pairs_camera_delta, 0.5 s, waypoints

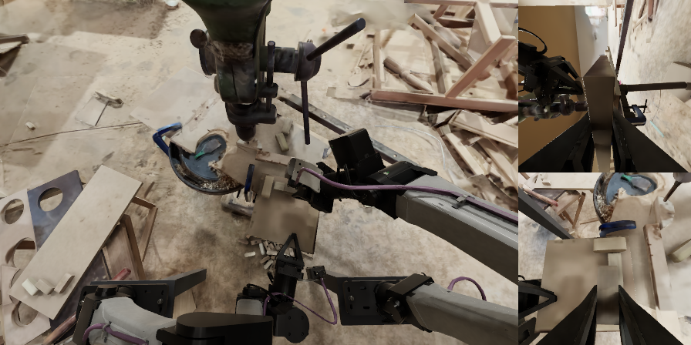R 100 48 542, -57 17 80, 28 -88 39, 23. L 88 176 560, 24 -89 38, -3 39 92, 18. Camera 612, 1 -35 -94

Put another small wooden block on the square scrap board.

R: position x=-25 y=+24 z=+9 rotation rx=+1.8 ry=-1.6 rz=-1.7 grip=-23 | L: position x=+0 y=+0 z=+0 grip=-18
